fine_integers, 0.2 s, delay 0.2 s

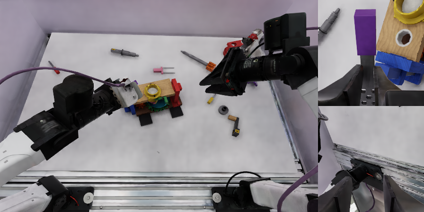R 282 -147 287, 38 61 -69, -24 -66 -72, 29. L 301 100 222, 72 -57 -38, -68 -50 -53, 11. Camera -2 3 704, 46 -3 -89, 0 -100 3
28183,-14743,28671,-23096,4870,-3412,2903,30063,9986,22157,20692,-15550,17258,1149

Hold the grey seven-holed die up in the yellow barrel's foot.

26095,-11109,30961,-21817,5931,-40,3004,27410,5200,26360,17399,-16253,19419,0
